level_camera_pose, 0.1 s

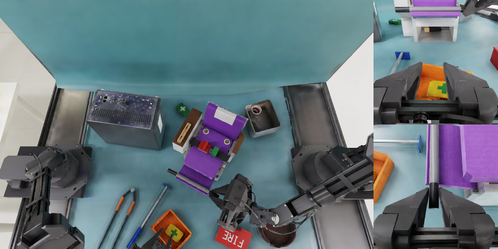R 85 744 97, -68 64 35, 46 1 89, 12. L -70 786 -18, 48 3 88, 88 1 -48, 29. Camera 860, 0 91 42, 100 0 0
R521686274432564535546501589012 L483696246548503588588501452029

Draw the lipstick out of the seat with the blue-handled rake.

R521686274432565535546500589006 L470697241548528583586501450037
